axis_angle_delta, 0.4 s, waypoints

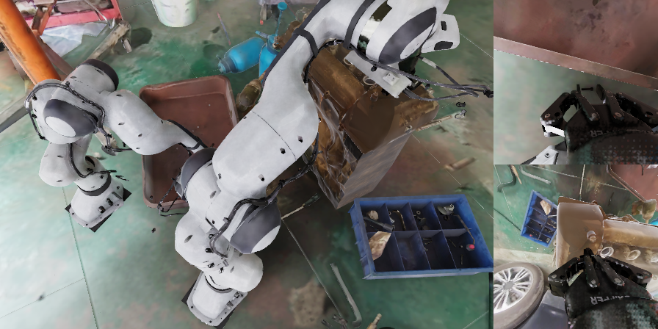R 515 -469 620, 25 -7 -97, 31 95 1, 7. L 175 -119 20, 12 21 -97, 87 -50 0, 44. Camera -146 -496 1198, 42 29 -86, 56 -83 0

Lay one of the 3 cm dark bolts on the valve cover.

right position: 0.0 0.0 0.0; rotation: -0.88 -0.38 -0.29 0.2; gripper: 0.0
left position: 0.1 0.2 -0.5; rotation: -0.70 0.70 0.09 0.1; gripper: 4.3
